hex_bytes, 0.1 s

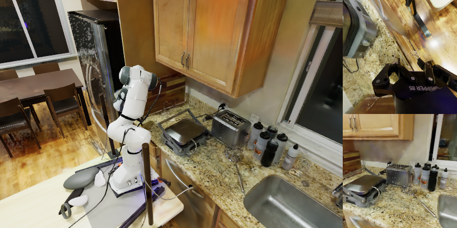R -278 991 1337, 41 91 -11, -91 41 -2, 60. Camera 1060, 0 55 84, 100 0 0

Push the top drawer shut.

7FA7F47F87FC7FA806497
